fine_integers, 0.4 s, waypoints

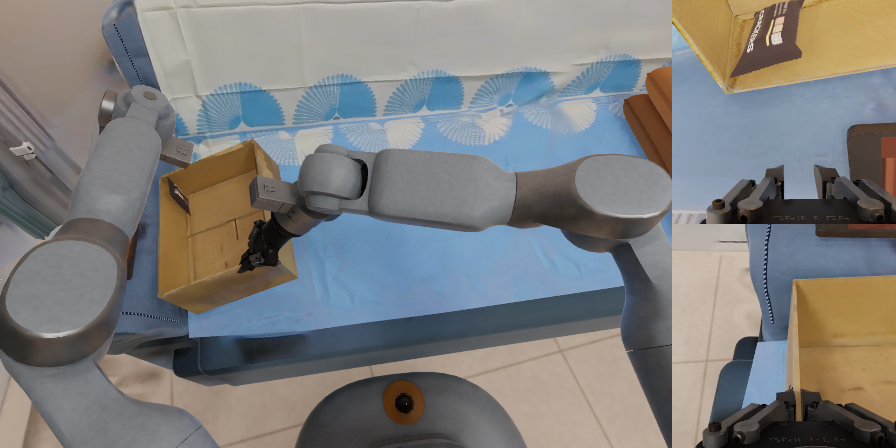R 452 310 170, -10 62 -78, 99 9 -6, 5. L 683 566 165, 19 53 -83, -98 17 -12, 25. Camera 156 161 843, 48 -6 -87, -13 -99 0
45178,30982,17012,-17434,-18608,-5456,514,68258,56598,16523,-17108,19547,3874,2457

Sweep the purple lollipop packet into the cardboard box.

45134,30951,16958,-17444,-18596,-5425,0,67714,54500,20017,-17068,19614,3912,2716
